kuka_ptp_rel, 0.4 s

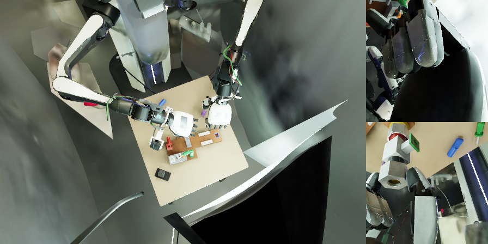R joints -4 -68 60 18 -22 -83, 414 -4 143, -52 41 -75, -65 -76 3, 36, tips 43 104 67, 46 42 73, 22 75 5, 35 74 -9, 46 75 -28. L joints 7 -53 54 21 31 19, 410 116 126, -38 -69 -62, 92 -28 -26, 34, tips 38 -104 73, 39 -44 75, 22 -73 14, 36 -74 -2, 51 -73 -16. Camera 766 -135 1452, -26 10 -96, 37 93 0

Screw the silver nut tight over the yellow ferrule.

R: PTP_REL {A1 -0.83, A2 0.82, A3 -8.74, A4 -54.87, A5 -4.64, A6 60.70}
R: GRIP(21.3)
L: GRIP(39.3)
